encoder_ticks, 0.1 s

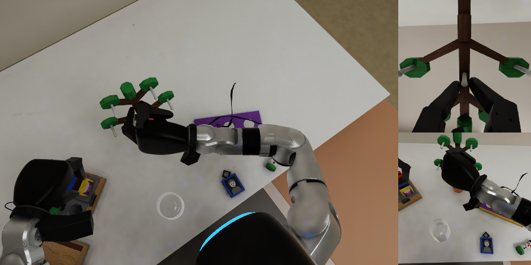R joints -62 -41 60 0 -101 11 -5, 424 5 179, 99 -9 -9, 9 100 1, 15, tips -4 86 144, 2 120 142, -47 55 75. L joints -51 68 -21 28 13 -39 -34, 351 219 122, -1 0 -100, 65 -76 -1, 27, tips 12 83 134, 13 128 132, 55 59 66. Camera 116 21 765, 28 -17 -95, -54 -84 -1
1346,1584,2726,2053,900,2174,1994,15,-4,86,144,2,120,142,-47,55,75,1469,2825,1810,2362,2196,1600,1666,27,12,83,134,13,128,132,55,59,66

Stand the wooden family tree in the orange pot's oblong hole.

1352,1592,2729,2064,898,2176,1989,6,-4,86,144,2,120,142,-47,55,75,1469,2825,1810,2362,2196,1600,1666,35,12,84,134,13,128,132,55,59,66
